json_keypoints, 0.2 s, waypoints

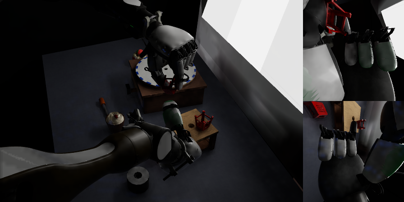R 447 -110 163, 56 83 9, -32 11 94, 63, tips 28 117 71, 30 29 78, 19 75 5, 35 73 -7, 50 72 -24. L 471 -27 198, -36 -59 -72, 56 -76 34, 26, tips 39 -103 66, 38 -51 69, 19 -76 8, 34 -74 -5, 46 -74 -24. Camera 222 -608 667, 25 73 -64, 95 -32 0
{"right": {"points": [380.4, -209.1, 152.1, 460.4, -114.6, 123.9, 433.9, -105.4, 202.2], "thumb": [28.2, 117.0, 71.2], "index": [30.4, 29.5, 77.8], "middle": [19.2, 75.4, 4.9], "ring": [35.3, 73.0, -7.2], "little": [49.7, 72.1, -24.2]}, "left": {"points": [514.5, 43.8, 283.7, 483.6, -44.7, 205.4, 458.1, -10.1, 189.7], "thumb": [39.2, -103.2, 65.7], "index": [37.9, -51.4, 68.7], "middle": [19.2, -76.0, 8.1], "ring": [34.1, -73.5, -5.4], "little": [45.8, -73.7, -24.1]}}

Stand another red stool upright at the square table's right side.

{"right": {"points": [361.2, -142.9, 164.5, 440.8, -50.7, 130.6, 426.9, -44.3, 208.6], "thumb": [28.1, 117.6, 71.2], "index": [30.3, 28.8, 77.9]}, "left": {"points": [519.7, 82.8, 244.0, 480.7, -17.3, 188.5, 458.3, 0.0, 180.8], "thumb": [39.1, -104.0, 65.8], "index": [37.9, -51.3, 68.7]}}
